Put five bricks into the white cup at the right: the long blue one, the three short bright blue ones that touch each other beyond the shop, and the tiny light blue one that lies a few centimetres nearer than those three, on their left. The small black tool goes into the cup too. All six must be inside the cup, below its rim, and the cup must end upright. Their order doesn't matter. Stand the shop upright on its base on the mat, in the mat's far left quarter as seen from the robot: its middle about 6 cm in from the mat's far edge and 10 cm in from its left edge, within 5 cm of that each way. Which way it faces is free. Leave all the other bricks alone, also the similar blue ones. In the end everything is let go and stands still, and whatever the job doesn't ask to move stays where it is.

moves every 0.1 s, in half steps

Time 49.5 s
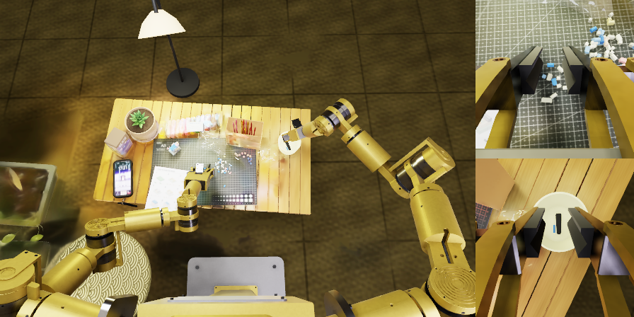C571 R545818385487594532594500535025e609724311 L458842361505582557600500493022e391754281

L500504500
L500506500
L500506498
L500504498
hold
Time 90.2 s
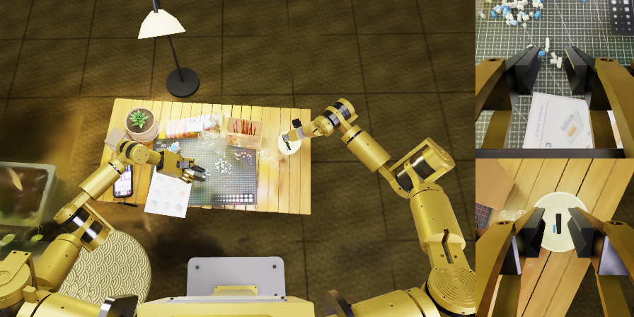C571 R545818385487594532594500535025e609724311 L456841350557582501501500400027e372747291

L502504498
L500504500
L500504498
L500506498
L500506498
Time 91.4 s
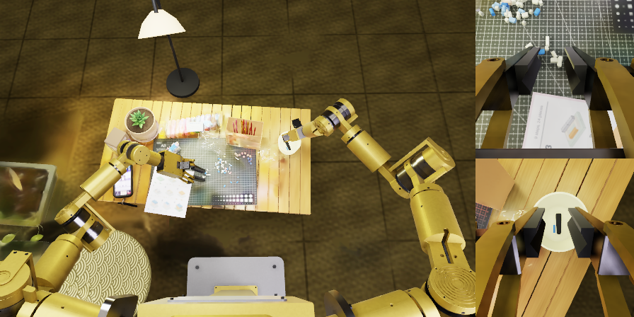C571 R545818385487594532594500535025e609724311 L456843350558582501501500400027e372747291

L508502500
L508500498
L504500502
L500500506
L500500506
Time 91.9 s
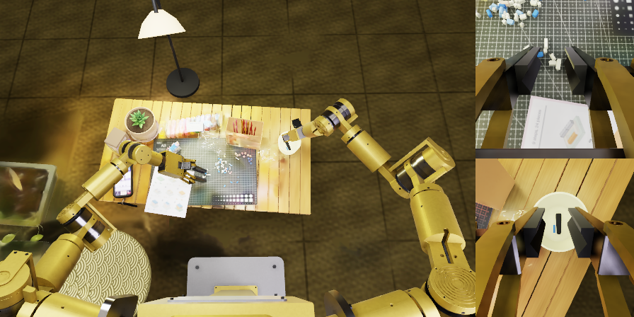C571 R545818385487594532594500535025e609724311 L457843350558582500501500400027e374747291

L500500506
L500500506
L500498506
L500498504
L500500504
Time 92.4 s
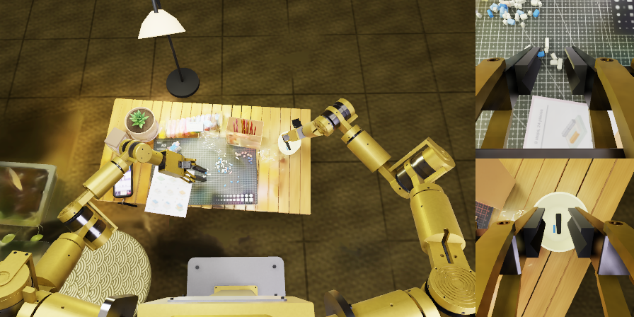C571 R545818385487594532594500535025e609724311 L457843351558582500500500400027e375746292

L500500506
L500500506
L500500506
L500500506
L498500506
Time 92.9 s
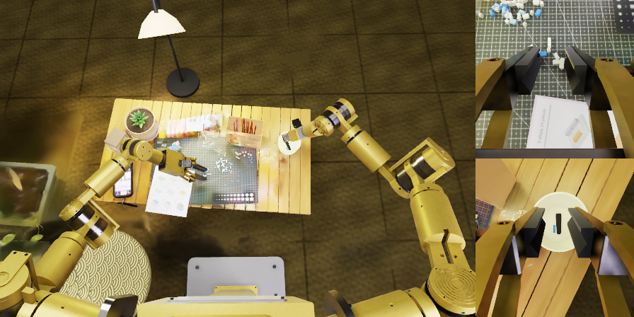C571 R545818385487594532594500535025e609724311 L457843352558582500501500400027e376746293

L500500506
L500500504
hold
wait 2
L498498502
L496496502
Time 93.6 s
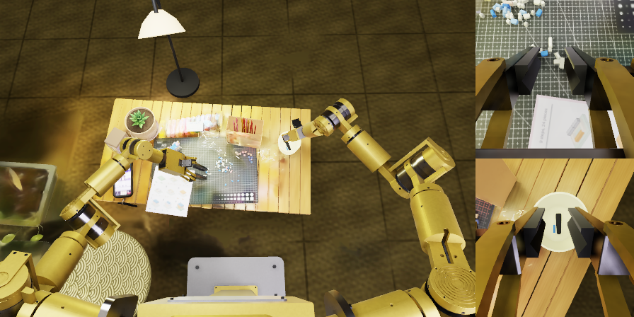C571 R545818385487594532594500535025e609724311 L457843353558582500500500400027e376745293

hold
hold
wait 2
L502498500
hold
L502498500
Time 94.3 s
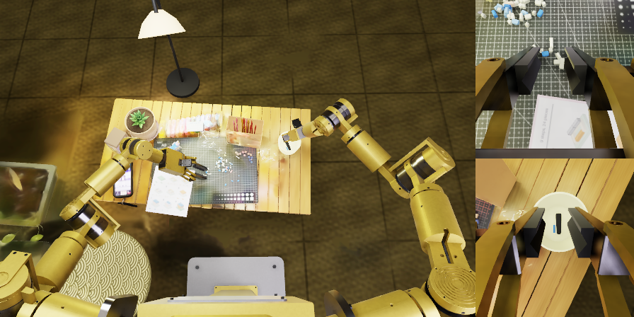C571 R545818385487594532594500535025e609724311 L458843353558582500501500400027e376745293

L502500502
L502500504
L504498504
L502498506
L504498504
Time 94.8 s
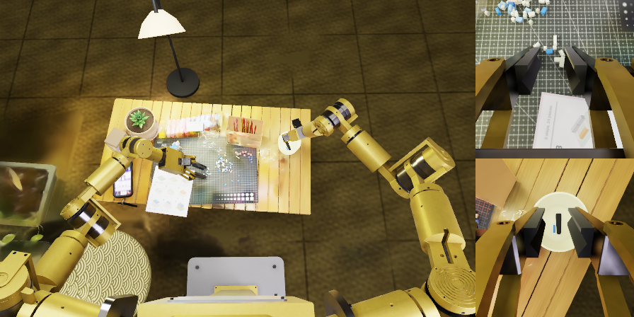C571 R545818385487594532594500535025e609724311 L457843354557582501501500400027e377745294

L504498502
hold
hold
hold
hold
L500498498500500500513
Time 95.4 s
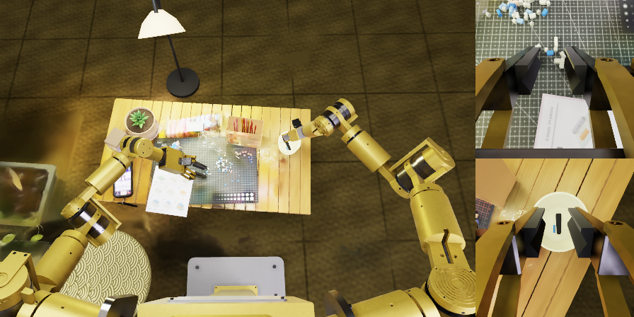C571 R545818385487594532594500535025e609724311 L457843354557582501501500400029e377744294

L500496496500500500513
L500486496500500500508
L500476498
L498472500
L498482500
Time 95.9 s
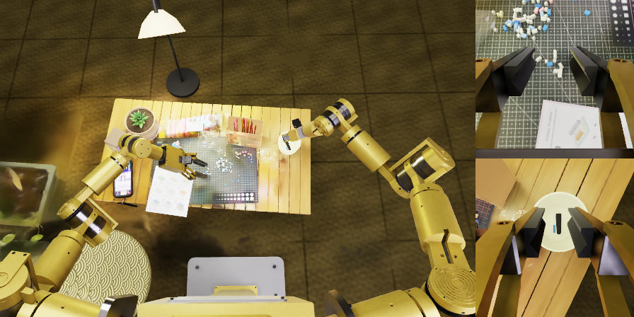C571 R545818385487594532594500535025e609724311 L459837354558581501501500400038e375744294

L496494500
hold
hold
hold
L498502496e500500500
L497502490498498502500e498504496
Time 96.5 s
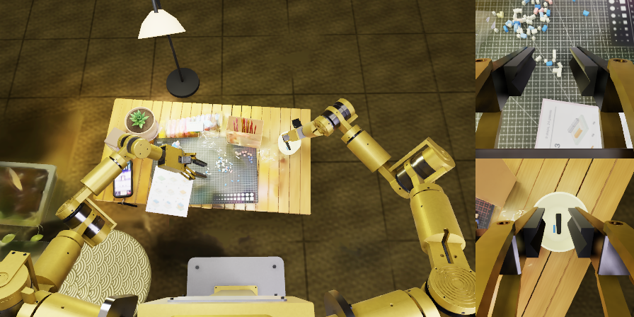C571 R545818385487594532594500535025e609724311 L458837353558582500501500400038e374745293

L493506484494496504500e497510490
L493508476494494506500e493514486
L492506471494490508500e485520477
L484508467494488508500e482524471
L478508467494484508500e480528467
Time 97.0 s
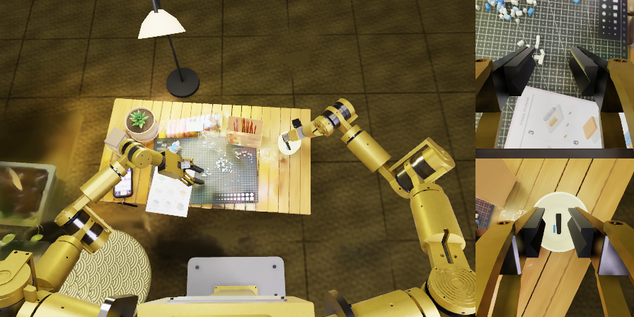C571 R545818385487594532594500535025e609724311 L455839347552586501511494401038e371749289

L472504470493482510500e478528463
L469500476495478510500e478526463
L467492482499474510500e474528457
L461488486500470508500e474528455
L460480494502466506500e474526455
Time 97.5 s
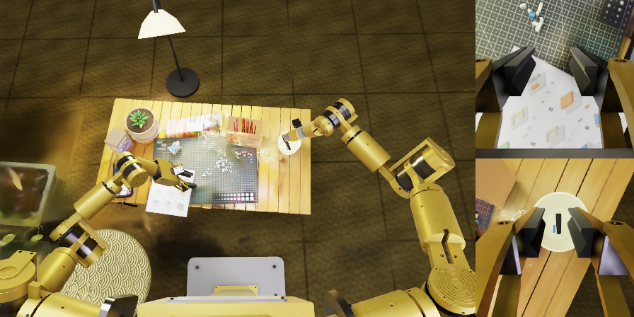C571 R545818385487594532594500535025e609724311 L445837343542590510537493407038e365756279

L452476499504464504500e473524452
L450468503506464502500e473522452
L448464505506462502500e476518457
L450460507506462498500e478516459
L451456509508464496500e478514461
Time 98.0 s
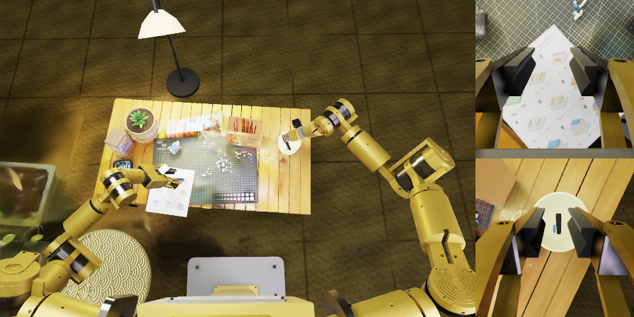C571 R545818385487594532594500535025e609724311 L431827346534589529568498427038e359761268

L450458507508466496500e480510463
L456462508506470496500e484508469
L464466506504476496500e487506477
L474474505504482496500e491504481
L484486501504490498500e493502486
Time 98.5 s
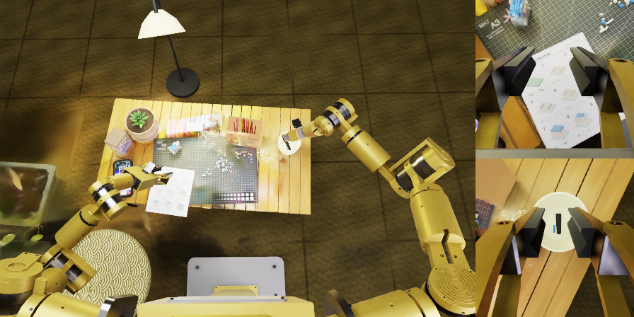C571 R545818385487594532594500535025e609724310 L422819348528587541583499444038e356763261

L494494498e496502494
hold
hold
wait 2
R484514493502498498500e490510495
R438546467510490495500e469534484
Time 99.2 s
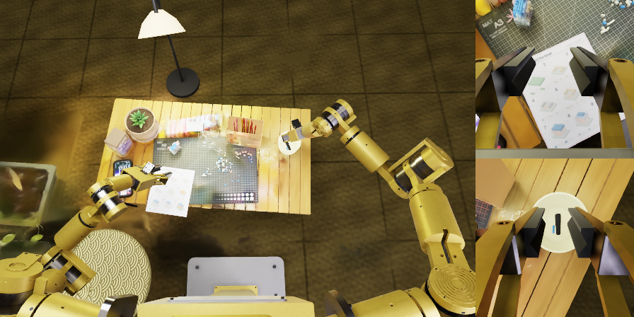C571 R543820384489593534593498536025e606726309 L421818348528587542583500445038e356763260

R370574427520478499500e446562465
R308578385524468507500e433580448
R280560354521466515500e427580438
R290530348517468521500e437566440
R360510388507478518500e462540458
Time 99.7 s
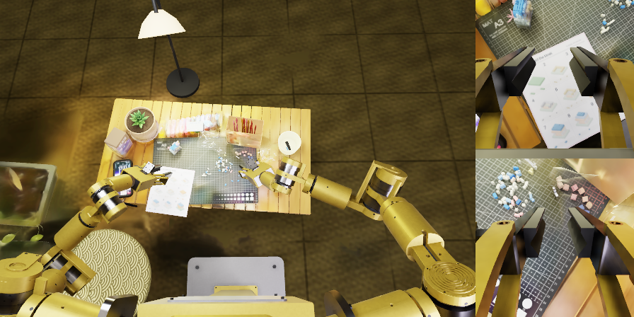C571 R497832356469583547582499557025e592742298 L421818348528587542583500445038e356763260

R441504445502490508500e485518481
R489504487
hold
hold
hold
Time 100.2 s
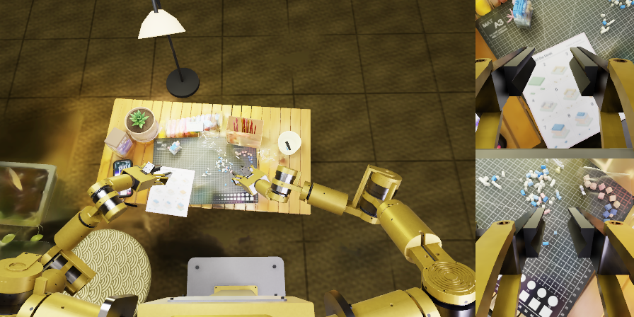C571 R492833352466582547581500559025e591744296 L421818348528587542583500445038e356763260

hold
R500508500500500500494
R500516498500500500494
R500518498
R500518498
R500516498
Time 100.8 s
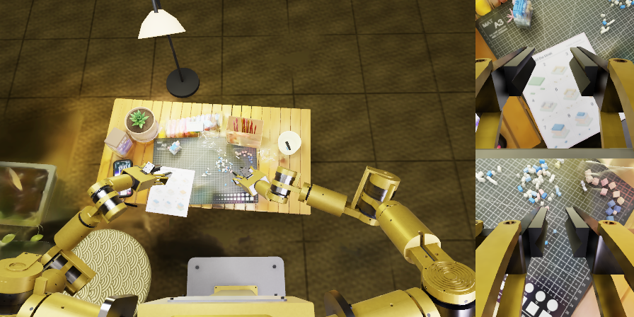C571 R492836353466582547581500558020e590745295 L421818348528587542583500445038e356763260

R500514498
R500512500
R500512500
R500510500
R500510498
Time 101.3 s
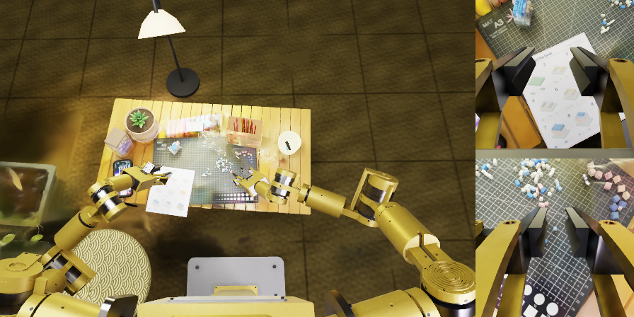C571 R492839353466582547581500558020e589746294 L421818348528587542583500445038e356763260

R500508498
R500508498
R500506500
R500506500
R500506500
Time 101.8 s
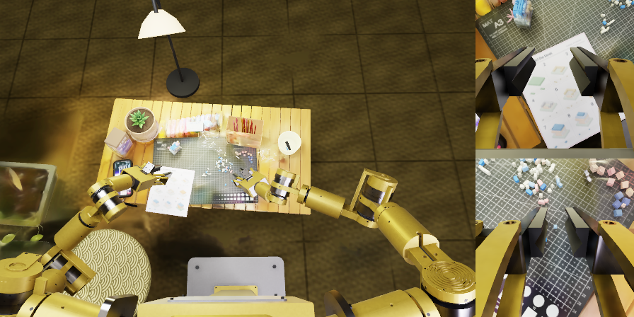C571 R493841352466582547581500558020e589746293 L421818348528587542583500445038e356763260

R500506500
R500506498
R500506498
R500506500
R500504500
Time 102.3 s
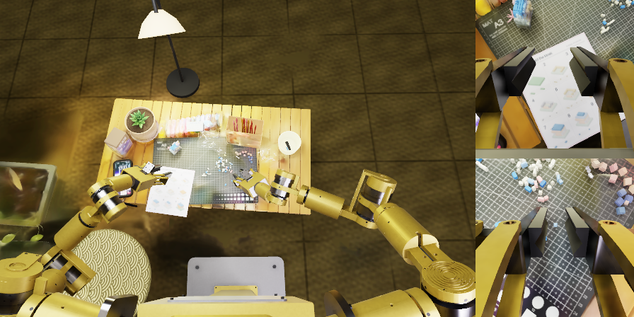C571 R493842352467582547581500558020e589747293 L421818348528587542583500445038e356763260

R500504500
R500506500
R500506500
R500504498
hold
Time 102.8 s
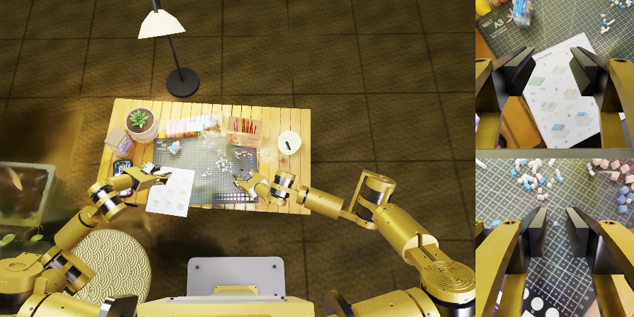C571 R493843352467582547581499559020e588747292 L421818348528587542583500445038e356763260

hold
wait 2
R500502500498500500480
R500502500498500500480
R502500502500500500491
hold
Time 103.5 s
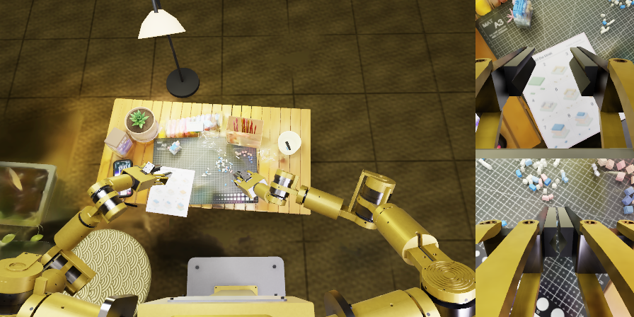C571 R491843352466582546581501559002e588747293 L421818348528587542583500445038e356763260

hold
hold
R500488500
R500476500
R500472502
R498470502
